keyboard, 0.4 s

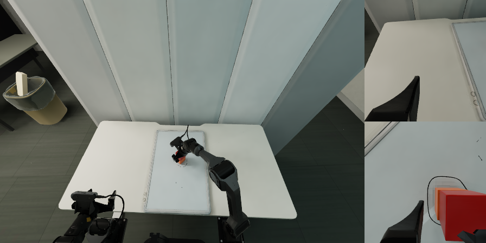R -12 904 477, -23 95 22, 72 1 69, 99. L -358 711 184, -1 55 84, 100 8 -4, 100. Camera 1000, 0 76 65, 100 0 0

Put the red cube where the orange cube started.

R> x39
